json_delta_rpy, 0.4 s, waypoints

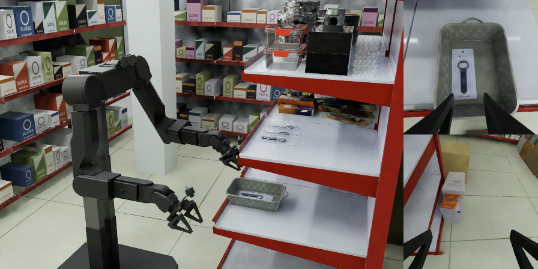R 604 -273 -215, 84 -10 -54, -2 -99 15, 99. L 637 210 -182, 69 -2 -73, -2 -100 1, 39. Base. Camera 1094 -1515 625, -33 88 -34, 94 35 0

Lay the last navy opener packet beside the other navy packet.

{"left": {"position": {"x": 56.2, "y": 13.0, "z": -98.0}, "rotation": {"roll": 0.8, "pitch": 10.2, "yaw": 2.4}, "grip": 0.40}}
